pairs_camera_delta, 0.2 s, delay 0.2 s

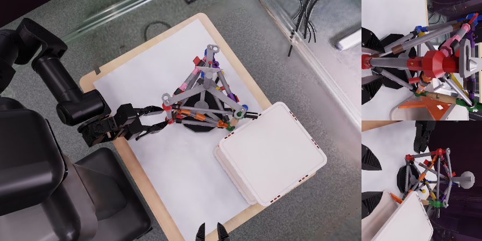R 80 282 783, 0 -75 66, 100 -1 -1, 32. L -62 -10 1004, 80 -20 57, 39 89 -23, 36. Camera 1102, 0 -25 -97

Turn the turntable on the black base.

R: rotation rx=-0.1 ry=+0.0 rz=+0.1 grip=+1 | L: position x=+21 y=-8 z=+16 rotation rx=+0.3 ry=-0.1 rz=-0.7 grip=-13
